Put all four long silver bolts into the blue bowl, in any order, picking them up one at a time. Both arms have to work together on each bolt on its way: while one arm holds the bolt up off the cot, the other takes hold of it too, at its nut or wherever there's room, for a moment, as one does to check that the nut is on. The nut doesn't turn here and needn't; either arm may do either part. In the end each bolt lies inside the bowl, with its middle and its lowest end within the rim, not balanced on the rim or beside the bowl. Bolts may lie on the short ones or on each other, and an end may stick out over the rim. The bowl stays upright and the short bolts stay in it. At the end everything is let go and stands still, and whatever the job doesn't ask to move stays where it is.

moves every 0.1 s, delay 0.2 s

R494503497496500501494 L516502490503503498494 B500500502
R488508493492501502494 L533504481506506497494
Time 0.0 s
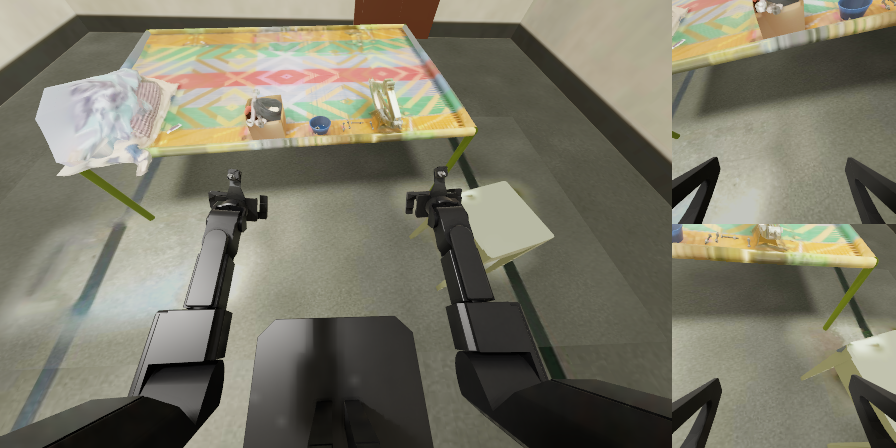C562 R571630350509555583599486499099e578607233 L433632345488556582599517503100e431606228

R479507492489501503486 L551512466507508495487
R470507492488501504489 L568514460509511492491
R466502495489501504482 L570512459509512492486
R467500495488501504488 L566510461509511494491
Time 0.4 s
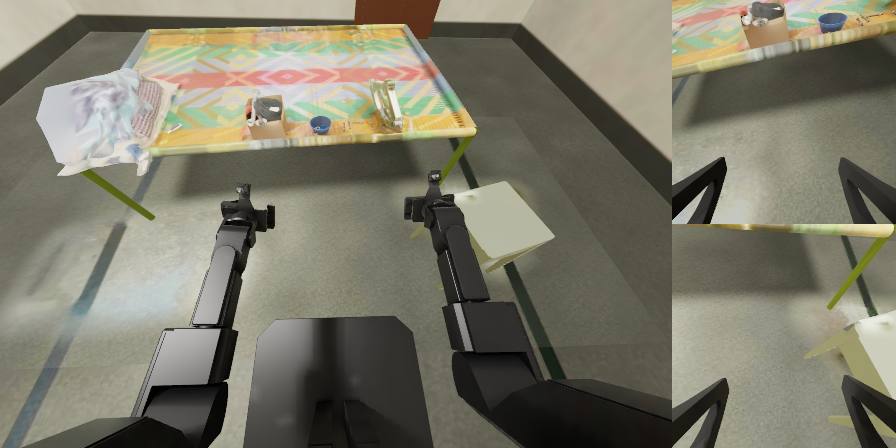C562 R568637345509568573599487500085e576607233 L445634338497547588599512497086e435607220

R467499495487501505482 L565508462510511494486
R467501494487501505488 L567510461509511492492
R466503495487501504481 L566514459508511493486
R466507493485501504488 L565517459507511494491
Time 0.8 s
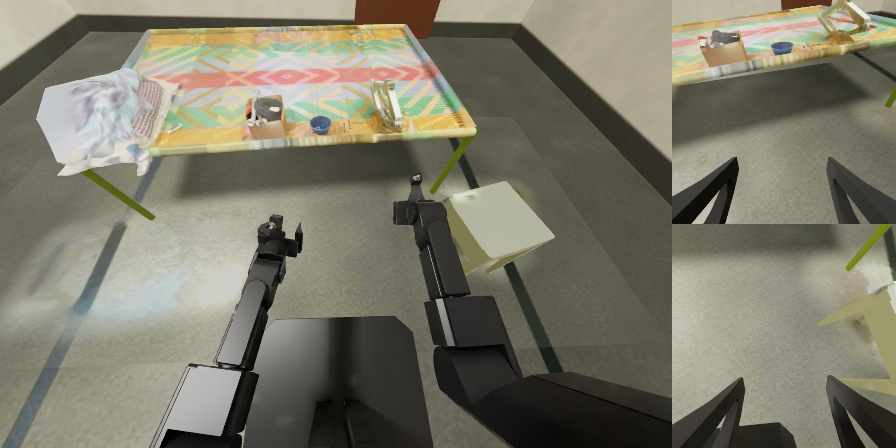C562 R556641340507583555600492500059e569608236 L469637325513530594599506484067e443608207

R468510492485501505483 L566520457506511493486
R471516491485501504490e490497517 L565521457506511493492
R476516491486501503488e495497515 L562520459505510494488e511500499
R478514493488500502494 L559520461505510495492e510501503
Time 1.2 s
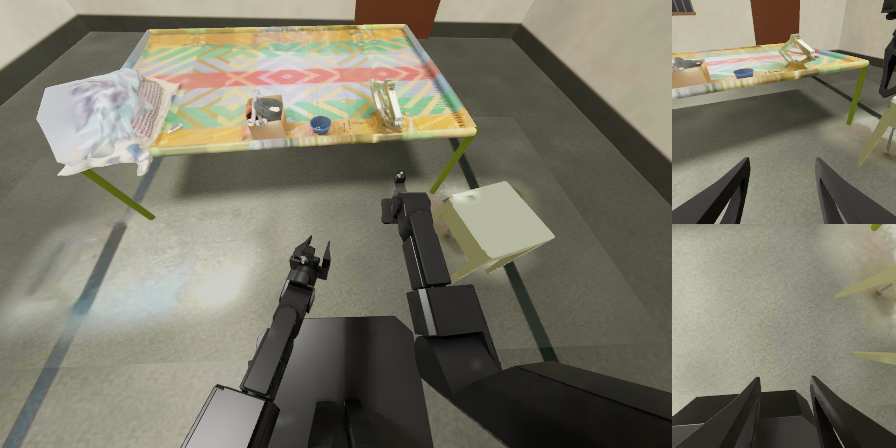C562 R545643336503593538600497499035e562608241 L494639312529512595596503471049e449607200

R483511495491501502493 L548516468504510496492
R482510495493500503500 L533515478501506498500
R489507497495500501500e502498507 L518507489
R495505499e505498506 L511504495
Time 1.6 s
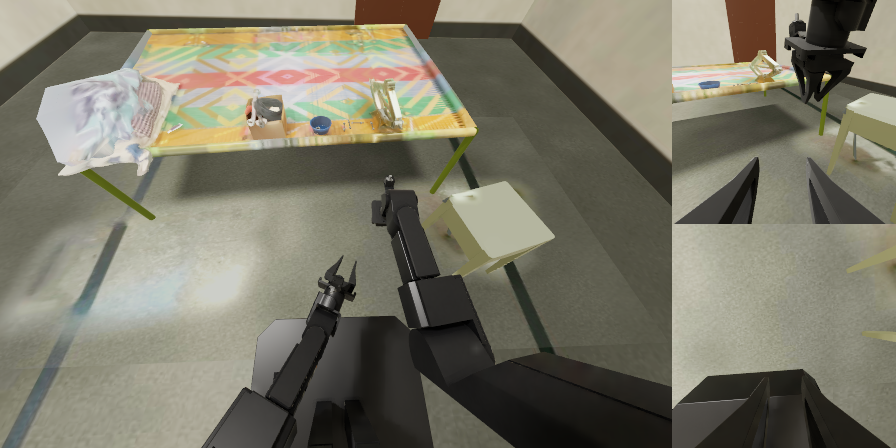C562 R539646333501597525600499498023e559607245 L513644300540500592592500460036e453607200

R498503501 L506501498
R505505500 L506500498
R505505499 L506500498
R504505499 L506500498
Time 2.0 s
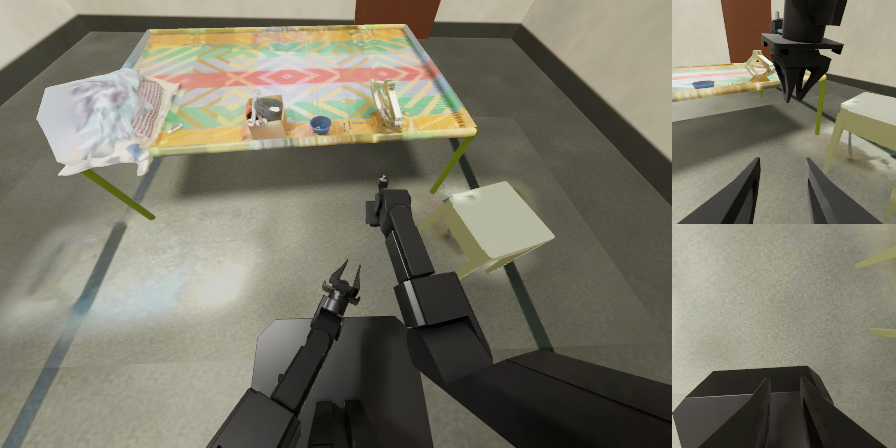C562 R535646332500597523600500499022e559607246 L515645298541500591591500459035e454608201

R503503500 L505500498
L503500499
hold
hold
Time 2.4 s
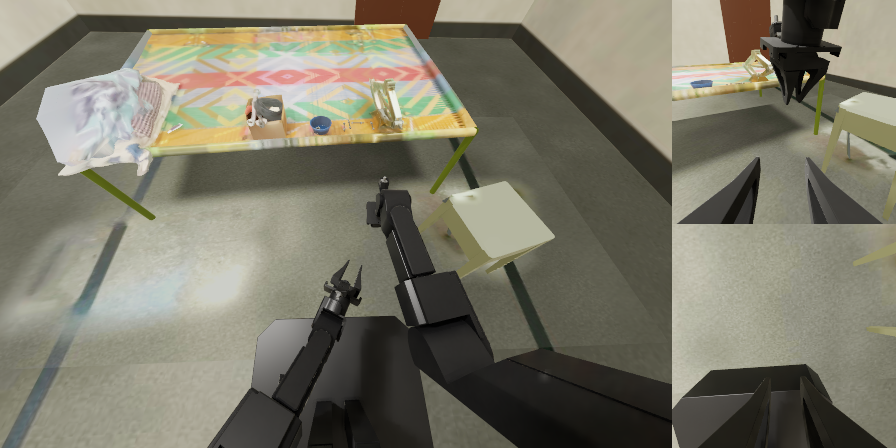C562 R536648332501598522600500499022e559607247 L516645298542500591591500458035e455608201

hold
B505501500
B510502500
B515503500
B518504500
B520504500
B520505500
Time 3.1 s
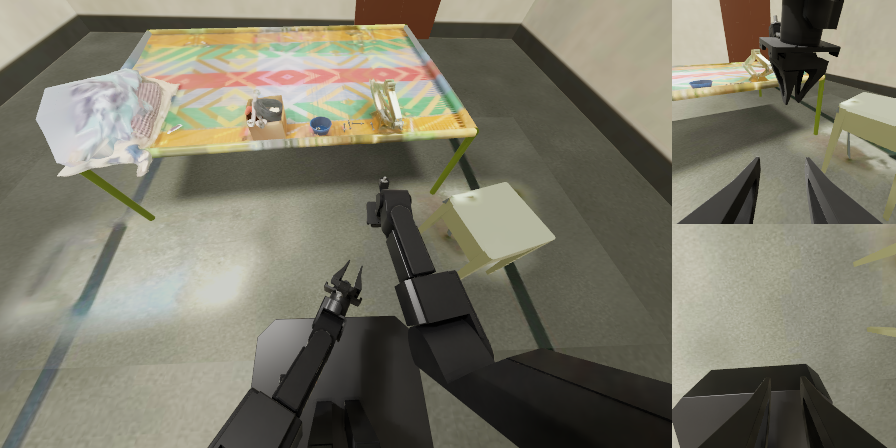C562 R536648333501598521600500499022e559607248 L516646299542500591591500458035e455608201

B520505500
B520505500
B520505500
B520505500
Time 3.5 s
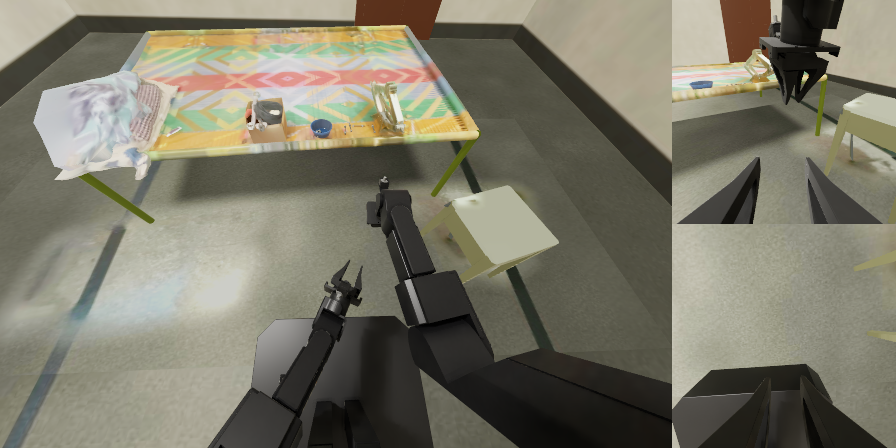C561 R537649334501598521600500499022e560608249 L517647300542500591591500458035e455609203

B520505500
B520505500
B521505500
B521505500
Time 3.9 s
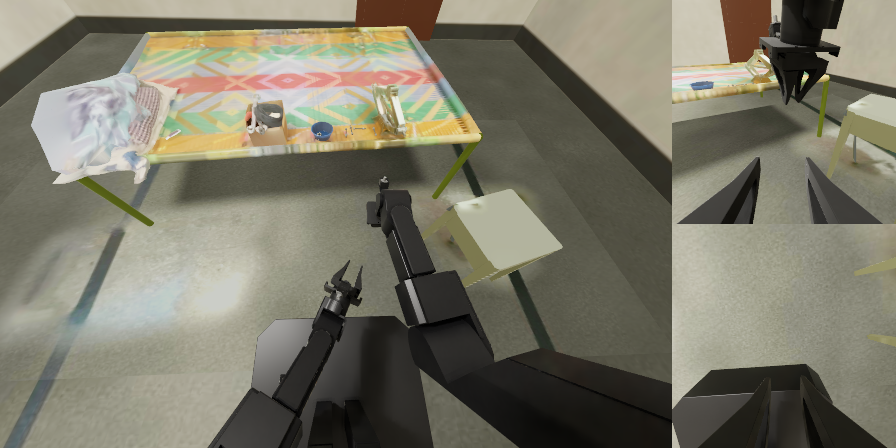C561 R537652338501598521600500499022e561611253 L517649304542500591591500458035e456611207

B521505500
B520505500
B520505500
B520505500
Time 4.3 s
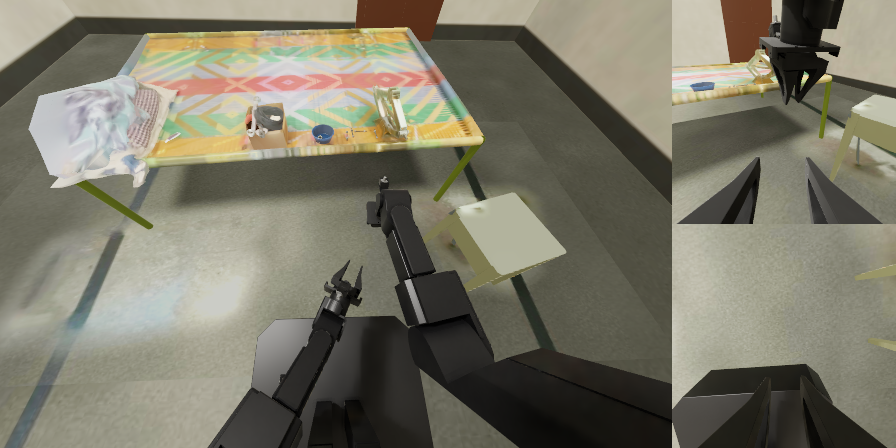C561 R537653335501598521600500498022e560612249 L517651300542500591591500458035e455613204

B520505500
B520505500
B520505500
B520505500
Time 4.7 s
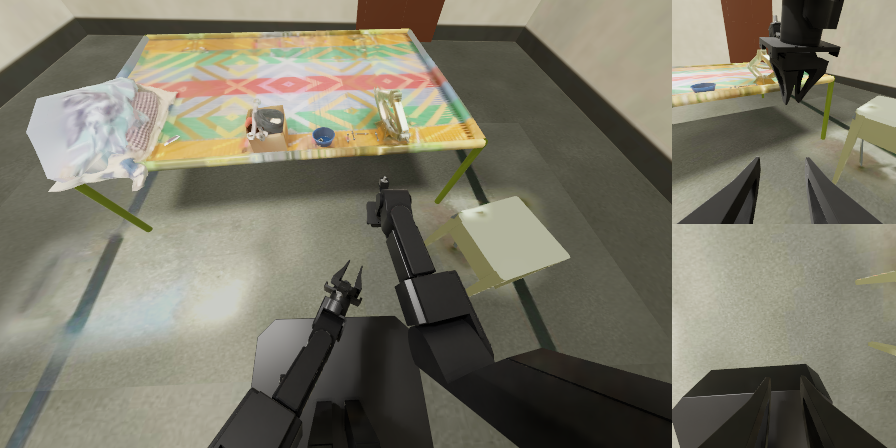C560 R536649334501598521600500499022e559608249 L516646300542500591591500458035e455608203

B520505500
B520505500
B521505500
B521505500
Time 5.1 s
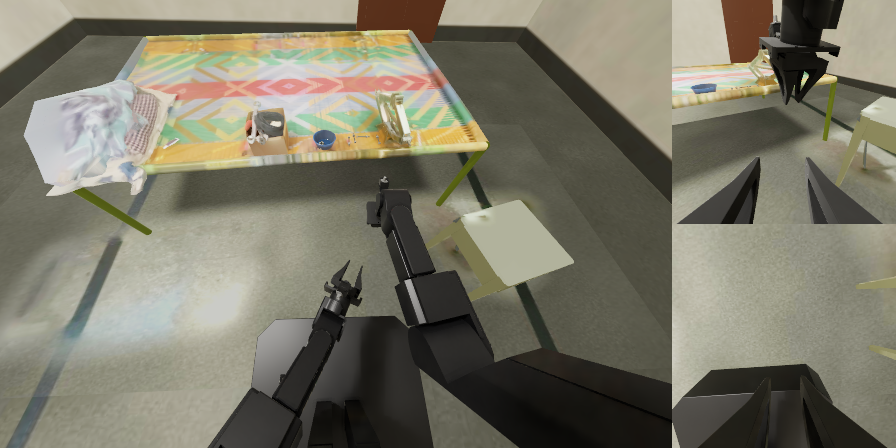C561 R534649334501598521600500498022e557608249 L514647300543500591591500457035e452609203

B521505500
B520505500
B520505500
B520505500
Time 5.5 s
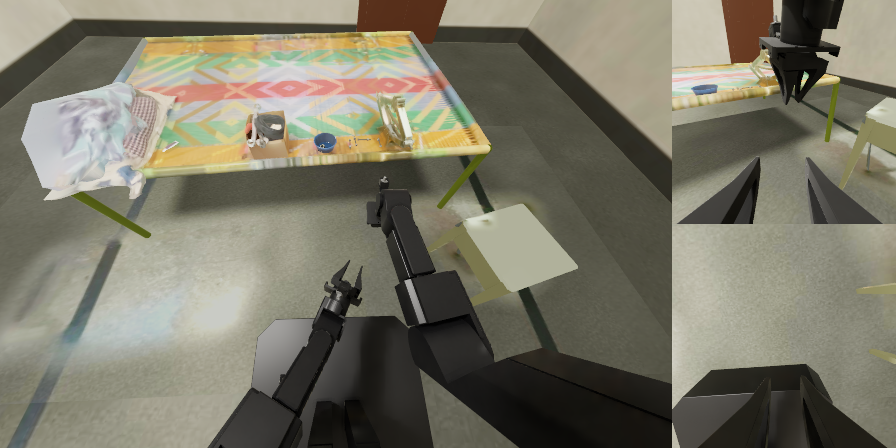C561 R537648335501598521600500499022e560607249 L517645300542500591591500458035e456607203

B520505500
B520505500
B520505500
B520505500
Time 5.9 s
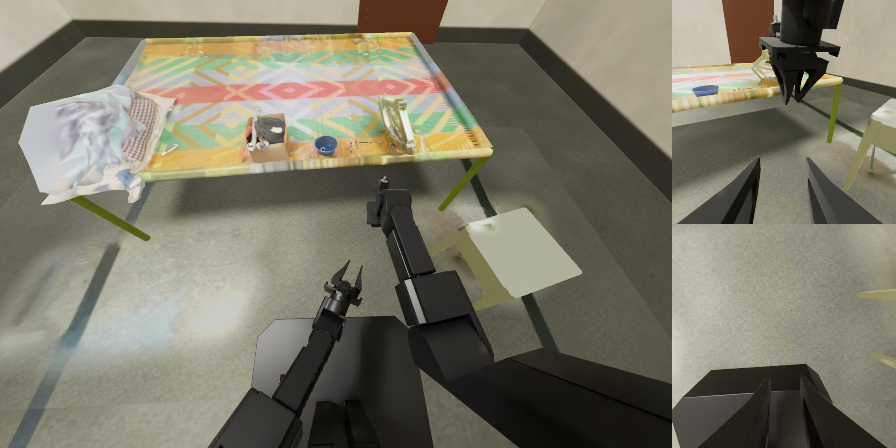C561 R538648335501598521600500498022e561607249 L518646300542500591591500458035e456608203

B520505500
B520505500
B520505500
B520505500
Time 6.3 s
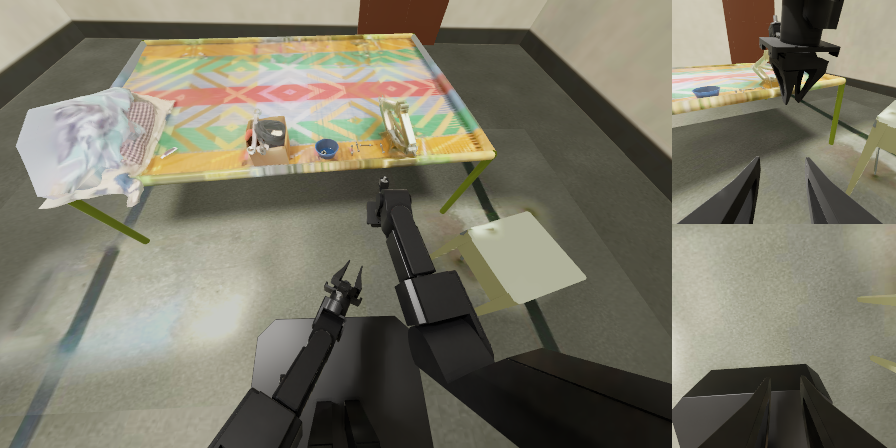C561 R535650332501598521600500498022e558609247 L515647298542500591591500458035e453609201

B520505500
B520505500
B521505500
B521505500
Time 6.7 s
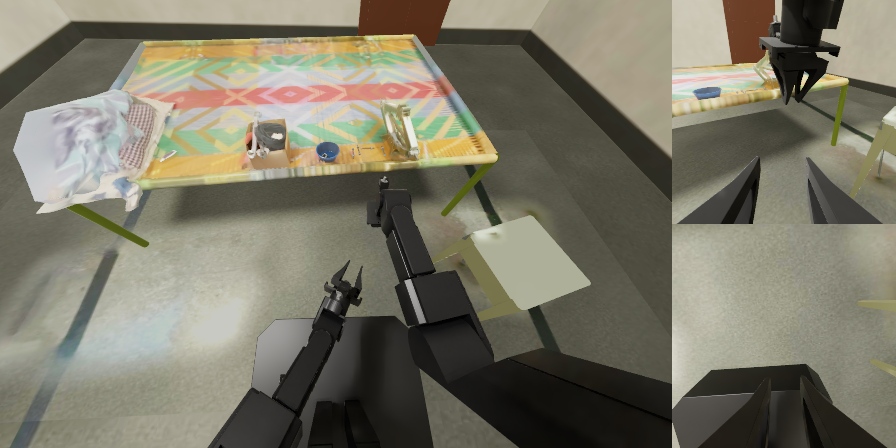C561 R537653335501598521600500498022e560612250 L517651301542500591591500458035e455612204

B521505500
B520505500
B520505500
B520505500
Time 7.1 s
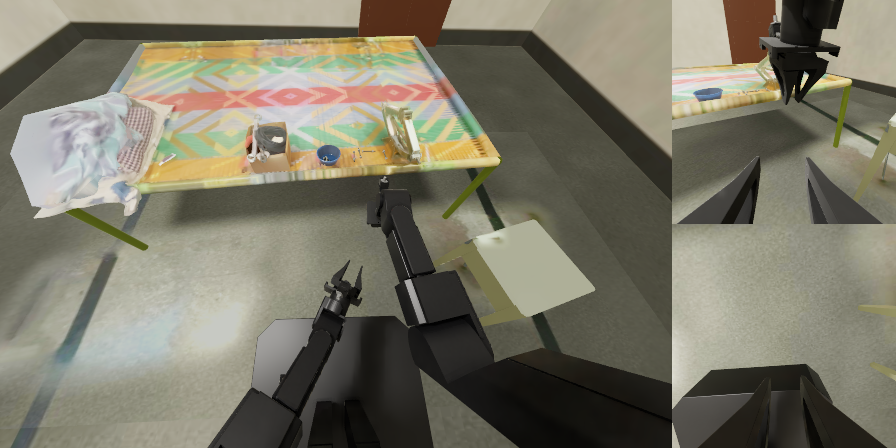C561 R540646335501598521600500499022e564605249 L520644300542500591591500458035e459606203

B520505500
B520505500
B520505500
B520505500
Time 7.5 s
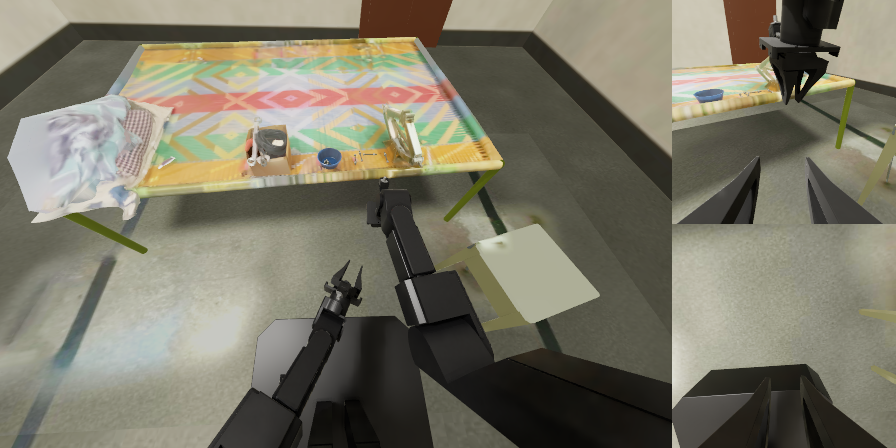C561 R537647333501598521600500498022e560606248 L517645299542500591591500458035e455607202

B520505500
B520506500
B521506500
B521505500
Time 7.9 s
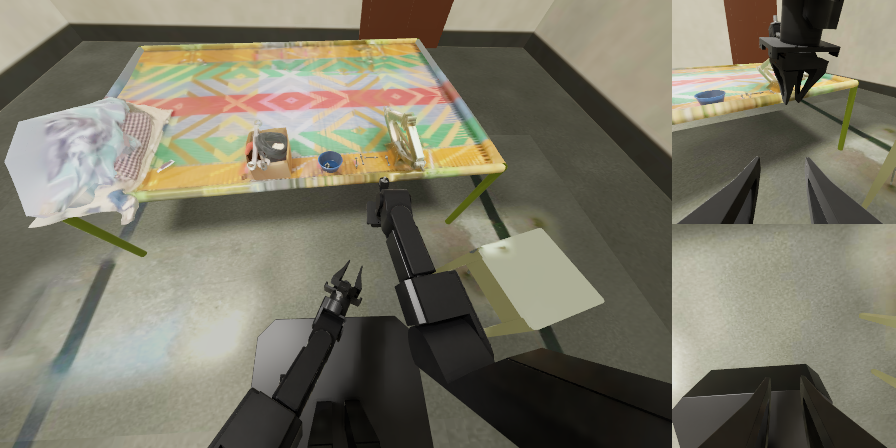C561 R539650333501598521600500498022e562609247 L519648299542500591591500458035e457610202

B521505500
B520505500
B520505500
B520505500
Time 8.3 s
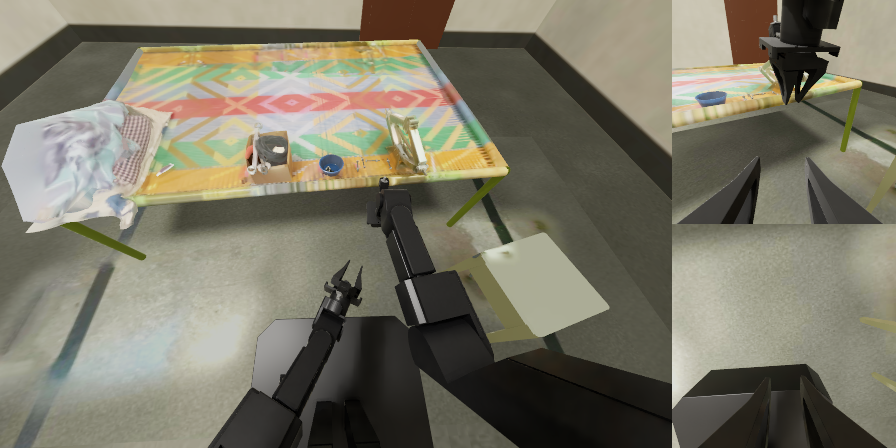C559 R540646338501598521600500498022e563605253 L520643304542500591591500458035e458605207

B520505500
B520505500
B520505500
B520505500
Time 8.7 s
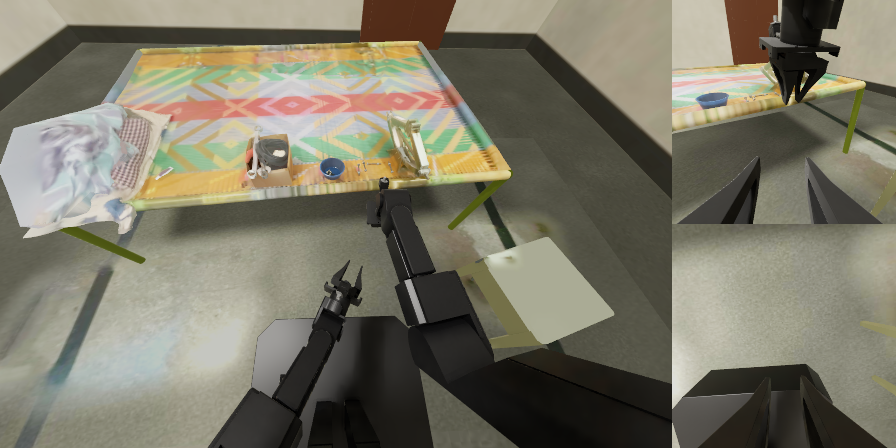C561 R537648335501598521600500499022e560607250 L517646301542500591591500458035e456608203

B520505500
B520505500
B521505500
B521505500
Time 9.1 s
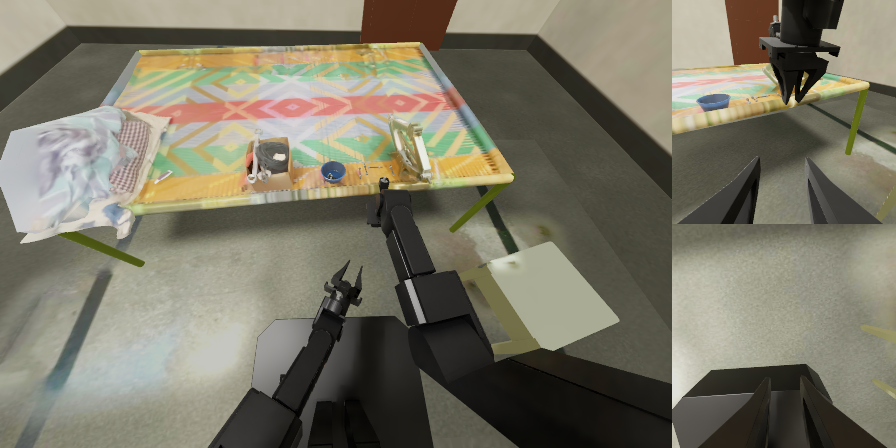C561 R536645335501598521600500499022e559604250 L516643301542500591591500458035e455604204

B521505500
B520505500
B520505500
B520505500
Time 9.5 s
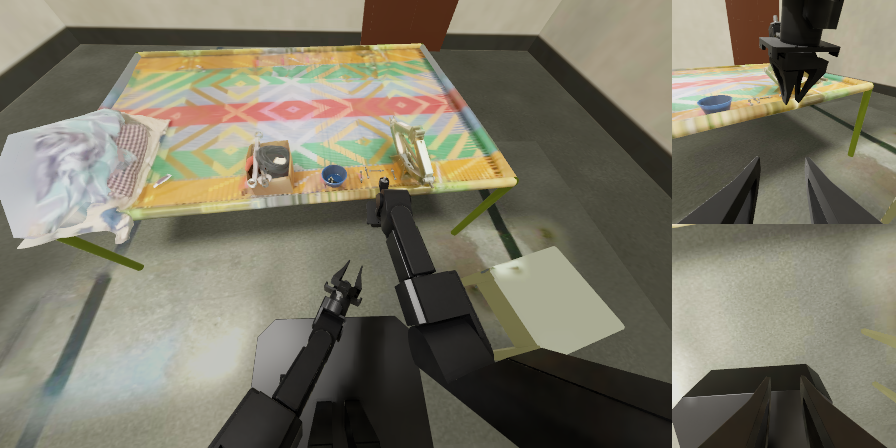C561 R537647334501598521600500499022e560606248 L517645299542500591591500458035e456607202

B520505500
B520505500
B520505500
B520505500
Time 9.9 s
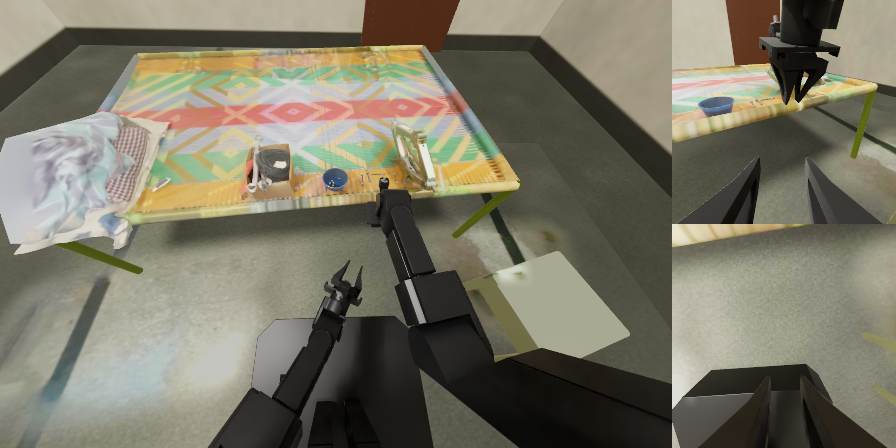C561 R542650337501598521600500498022e564609252 L522648303543500590590500457035e459610207

B520505500
B520505500
B520505500
B520505500
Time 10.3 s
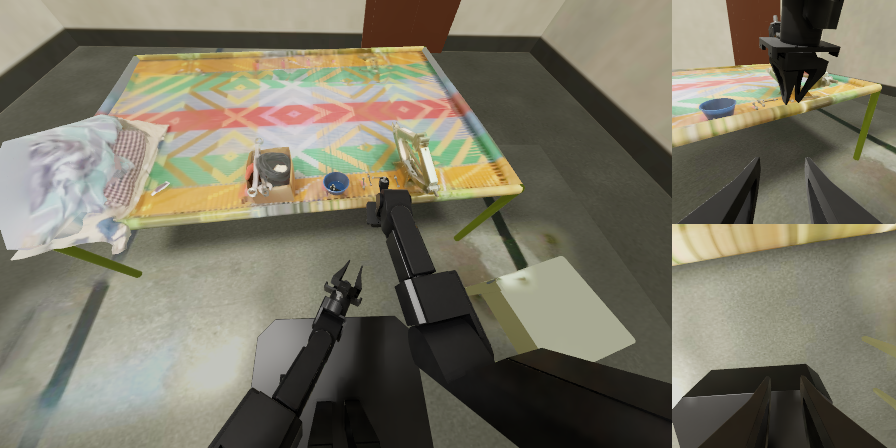C561 R537649336501598521600500499022e561608250 L517647301542500591591500458035e456609204

B520505500
B521505500
B521505500
B521505500
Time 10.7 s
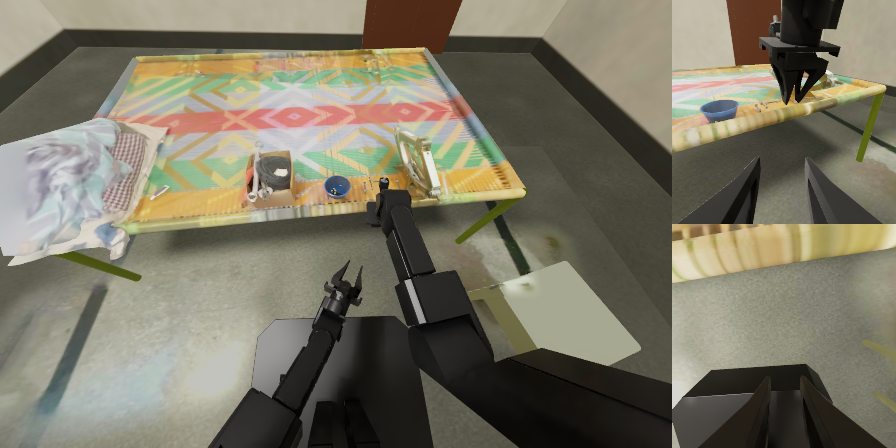C561 R538649334501598521600500499022e561608249 L518647299541500591591500459035e457609202

B520505500
B520505500
B520505500
B520506500
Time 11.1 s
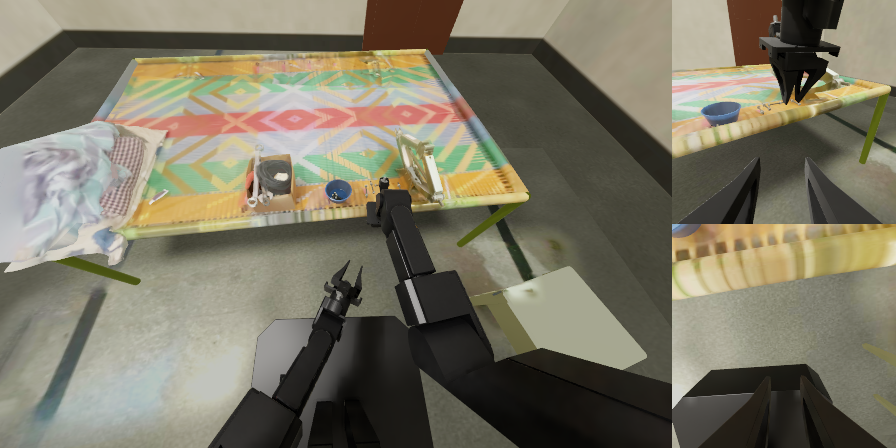C561 R538647334501598521600500499022e562606249 L518645300542500591591500458035e457607202

B520506500
B520505500
B520505500
B520505500
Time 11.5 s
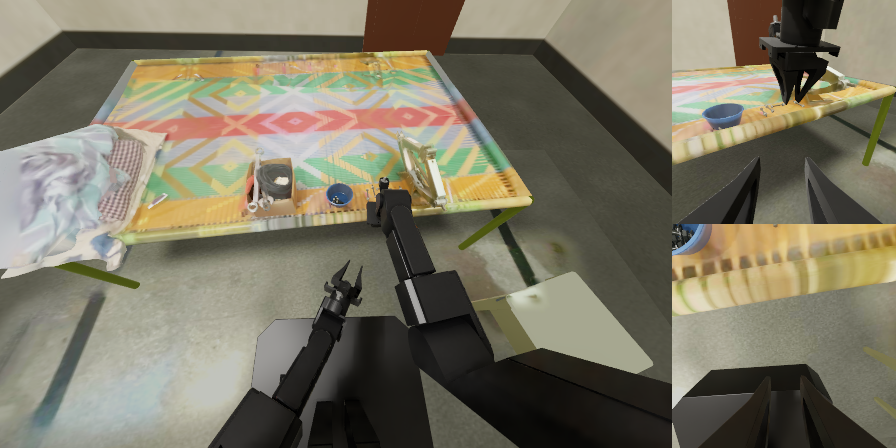C561 R535649337501598521600500499022e559608252 L515647303541500591591500459035e454609205

B520505500
B520505500
B520505501
B521505500
